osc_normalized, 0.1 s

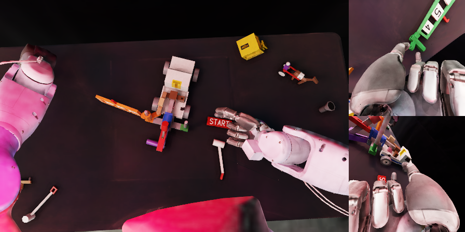R 410 -125 83, 47 88 -8, 8 5 100, 32, tips -53 -68 200, -49 -109 200, -28 -75 101, -8 -76 93, 11 -84 84. L 601 392 54, -2 48 -88, 100 4 0, 30, tips -49 75 196, -47 114 194, -28 79 97, -7 80 91, 12 87 82. Camera 240 24 946, 20 -2 -98, -11 -99 0

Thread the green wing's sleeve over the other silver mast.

[0.000, 0.000, 0.000, 0.000, 0.000, 0.000, 0.27, 0.000, 0.000, 0.000, 0.000, 0.000, 0.000, 0.000, 0.000, 0.000, 0.000, 0.000, 0.000, 0.000, 0.000, 0.000, -0.001, 0.005, -0.014, 0.000, 0.000, 0.000, 0.33, 0.000, 0.000, 0.000, 0.000, 0.000, 0.000, 0.000, 0.000, 0.000, 0.000, 0.000, 0.000, 0.000, 0.000, 0.000]
